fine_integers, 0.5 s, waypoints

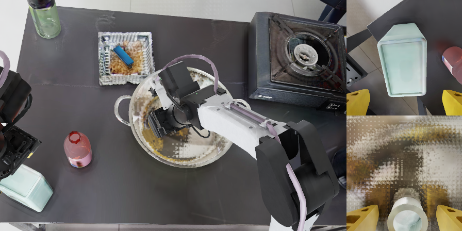R 378 -100 17, 28 15 -95, 47 -88 0, 55. L 199 217 186, -1 0 -100, 84 -54 0, 72. Camera 8 24 861, 41 -15 -90, -5 -99 14
37841,-9977,1660,-29406,-7302,-4750,5506,19853,21744,18643,-27527,-15135,113,7213

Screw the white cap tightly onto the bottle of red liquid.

37538,-9989,1085,-29430,-7391,-4570,3578,19860,21767,18629,-27542,-15122,106,7249
